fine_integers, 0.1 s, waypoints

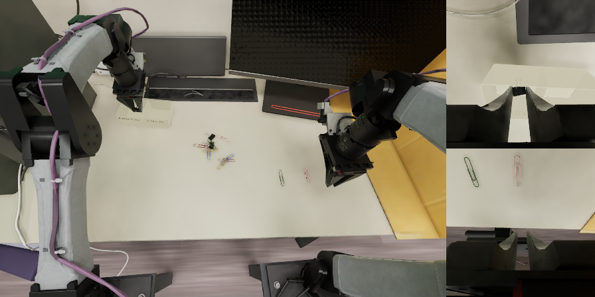R 205 -298 97, -2 0 -100, 0 -100 0, 15. L 503 214 33, 17 -2 -99, -7 -100 0, 20. Camera 57 -5 544, 48 -8 -87, -7 -100 5
20466,-29832,9653,31390,55,-256,1465,50345,21360,3345,31189,-1128,2648,2008

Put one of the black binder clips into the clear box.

20465,-29795,9643,31407,104,-186,1586,50251,22058,3566,31178,-1142,2697,812
